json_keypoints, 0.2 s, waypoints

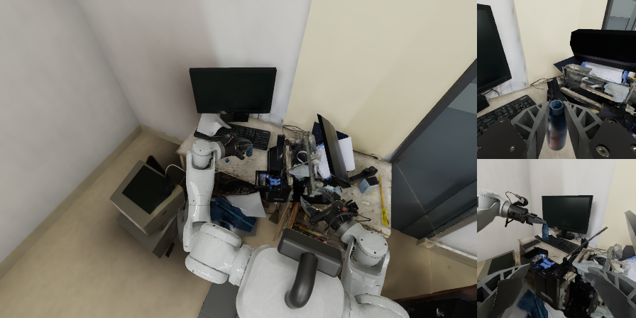R 365 -10 249, 57 79 -21, 81 -58 0, 79. L 518 315 230, 79 -51 -34, -54 -84 0, 17. Camera -104 84 1028, 53 24 -81, 42 -91 0
{"right": {"points": [296.9, -105.1, 273.7, 325.3, 19.1, 249.1, 405.5, -38.6, 248.6]}, "left": {"points": [422.6, 375.3, 271.3, 507.7, 299.1, 230.2, 527.4, 329.9, 230.1]}}

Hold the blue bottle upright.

{"right": {"points": [299.5, -81.8, 277.8, 327.7, 42.5, 253.2, 407.9, -15.1, 252.5]}, "left": {"points": [414.6, 369.5, 285.6, 503.9, 299.9, 244.6, 514.7, 316.7, 244.6]}}
